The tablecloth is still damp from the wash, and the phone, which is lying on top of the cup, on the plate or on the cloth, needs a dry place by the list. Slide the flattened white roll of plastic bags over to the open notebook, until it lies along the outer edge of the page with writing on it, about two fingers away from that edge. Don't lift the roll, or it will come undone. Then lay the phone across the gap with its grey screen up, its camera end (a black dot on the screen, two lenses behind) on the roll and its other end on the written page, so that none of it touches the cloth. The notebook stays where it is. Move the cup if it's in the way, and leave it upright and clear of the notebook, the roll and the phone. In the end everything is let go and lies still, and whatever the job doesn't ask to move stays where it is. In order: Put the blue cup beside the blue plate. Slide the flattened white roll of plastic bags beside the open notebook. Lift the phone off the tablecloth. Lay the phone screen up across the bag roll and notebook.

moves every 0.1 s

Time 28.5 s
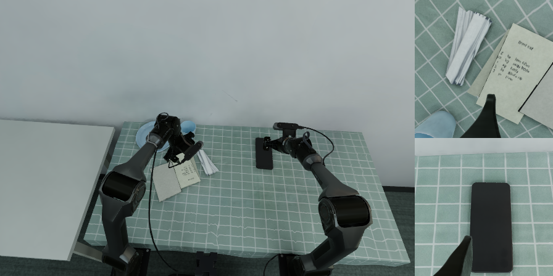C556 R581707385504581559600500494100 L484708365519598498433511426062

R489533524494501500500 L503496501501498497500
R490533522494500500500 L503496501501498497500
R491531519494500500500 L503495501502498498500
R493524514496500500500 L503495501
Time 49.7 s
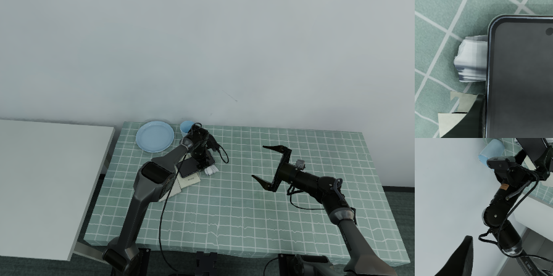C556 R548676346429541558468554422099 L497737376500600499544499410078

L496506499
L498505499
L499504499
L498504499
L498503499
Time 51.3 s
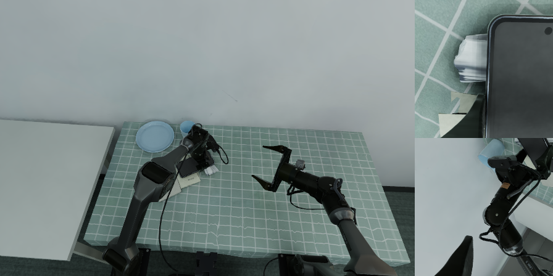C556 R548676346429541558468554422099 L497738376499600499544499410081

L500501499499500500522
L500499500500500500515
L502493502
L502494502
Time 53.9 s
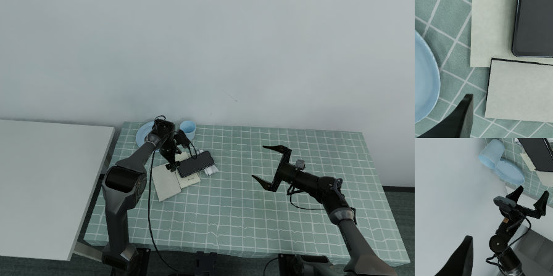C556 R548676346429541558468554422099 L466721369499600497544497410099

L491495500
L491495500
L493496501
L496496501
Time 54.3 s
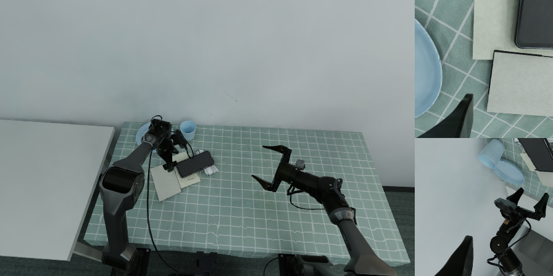C556 R548676346429541558468554422099 L464721369499600497544497410099

L498497501
L499497501
L499497502
L500497502
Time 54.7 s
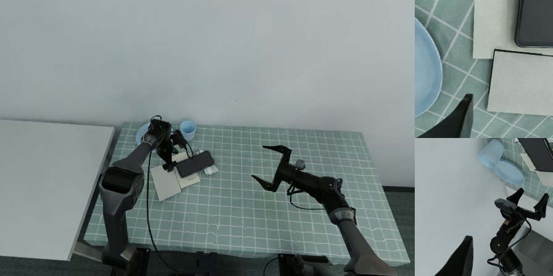C556 R548676346429541558468554422099 L464721369499600497544498410099

L500497502
L500498501
hold
hold
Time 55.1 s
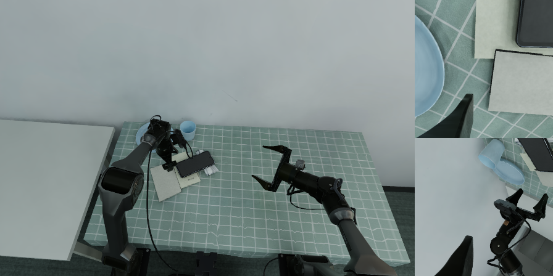C556 R548676346429541558468554422099 L464720369499600498544498410099

hold
hold
hold
hold
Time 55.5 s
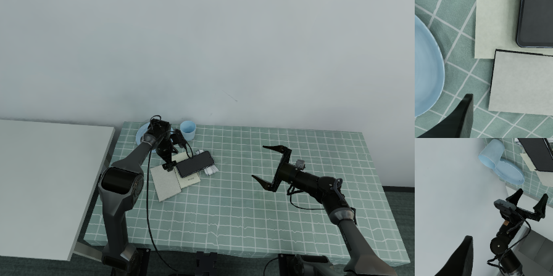C556 R548676346429541558468554422099 L464720369499600498544498410099

hold
hold
hold
hold
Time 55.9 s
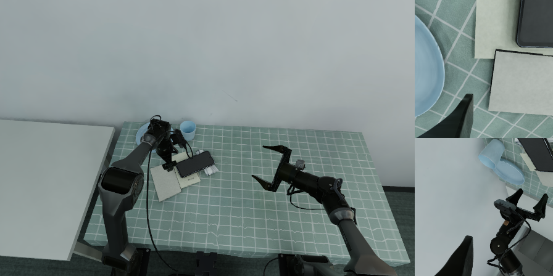C556 R548676346429541558468554422099 L464720369499600498544498410099

hold
hold
hold
hold
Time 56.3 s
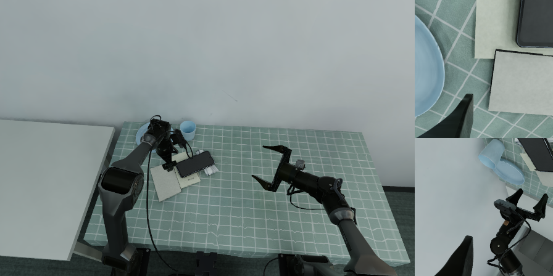C556 R548676346429541558468554422099 L464720369499600498544498410099

done
